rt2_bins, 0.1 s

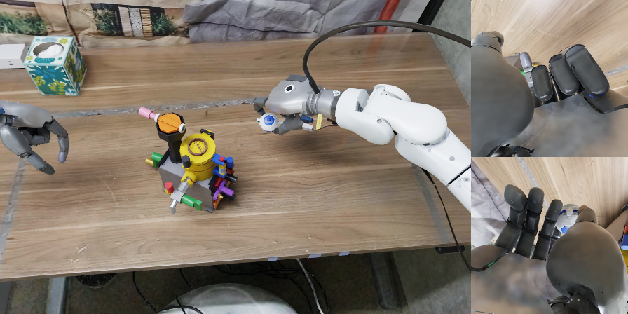R 579 -129 165, 0 45 -89, 82 51 26, 39, tips -71 139 237, -71 192 235, -92 134 186, -105 129 163, -107 127 139. L 460 322 210, -46 -13 -88, 88 -18 -43, 30, tips -72 140 219, -70 182 220, -36 153 135, -15 153 131, 1 157 123. Camera 23 -17 876, 55 -3 -84, -5 -100 0

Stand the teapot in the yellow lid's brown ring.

0 132 142 139 133 130 117 255 128 128 128 128 128 128 128 128 128 128 128 128 128 128 128 128 128 128 128 128 128 167 128 128 128 128 128 128 128 128 128 128 128 128 128 128 128
